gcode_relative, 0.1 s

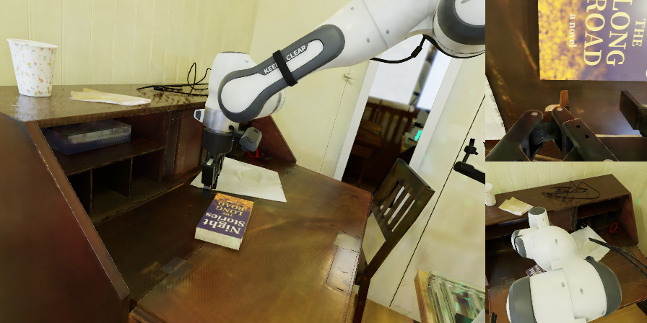R 660 -74 51, -1 2 -100, -24 97 2, 57. Camera 349 596 410, 31 -89 -34, -90 -39 19

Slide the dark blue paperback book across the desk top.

G91 G1 X-1.1 Y-0.3 Z-7.9 A0.0 B0.0 C-0.2 S56.6
